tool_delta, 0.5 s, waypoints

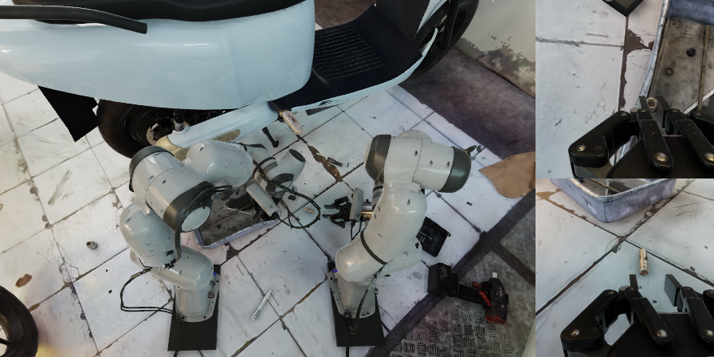R 239 1159 456, -81 53 23, 28 0 96, 41. L -55 1096 403, -43 83 -35, -65 -2 76, 17. Camera 1208, -1 88 47, 100 1 0

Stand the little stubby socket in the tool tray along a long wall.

R500500500500500500499 L536674568456510558484
